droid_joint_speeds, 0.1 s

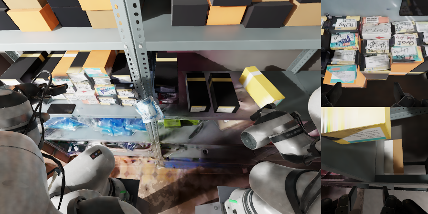R joints -32 -7 23 -170 -126 118 83, 376 -549 69, 50 -82 -27, 5 -28 96, 48. L joints 50 -56 -2 -168 -67 134 -92, 350 520 278, 84 -1 -54, 0 100 0, 89. Camera -46 39 711, 58 7 -81, 8 -100 -4

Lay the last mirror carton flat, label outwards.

[-0.04, -1.09, -0.35, -0.05, 0.65, 1.59, -0.81, 0.01, 0.00, 0.00, 0.00, 0.00, 0.00, 0.00, 0.00, 0.00]
